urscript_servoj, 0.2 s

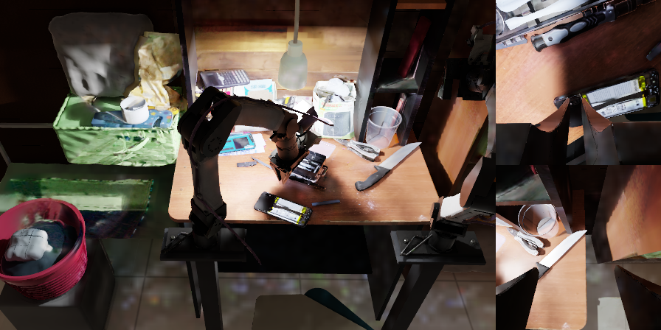R joints -16 58 74 -51 -15 -8, 274 -348 314, 84 3 -55, 1 -100 -3, 87. L joints -48 90 57 -41 -1 -2, 193 97 65, 19 -19 -96, -72 -70 0, 13. Camera -697 184 1033, 70 1 -72, 2 -100 0
servoj([-0.2739, 1.0059, 1.2875, -0.8863, -0.2548, -0.1402]) # right
rq_move(0) # right
servoj([-0.8389, 1.5724, 0.9866, -0.7180, -0.0126, -0.0377]) # left
rq_move(218) # left

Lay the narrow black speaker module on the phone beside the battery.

servoj([-0.7138, 1.6366, 0.9885, -0.7299, 0.0494, 0.2999]) # left
rq_move(176) # left
